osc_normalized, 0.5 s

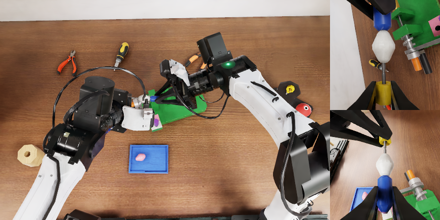R 333 45 210, -14 89 -43, 97 4 -24, 15. L 325 129 225, 65 -29 -70, -71 12 -70, 16. Camera 39 34 883, 36 0 -93, -2 -100 -1

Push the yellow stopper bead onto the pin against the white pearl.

[-0.027, 0.038, 0.041, 0.037, -0.016, 0.039, 1.00, -0.012, -0.038, -0.001, -0.009, 0.004, -0.030, 0.75]
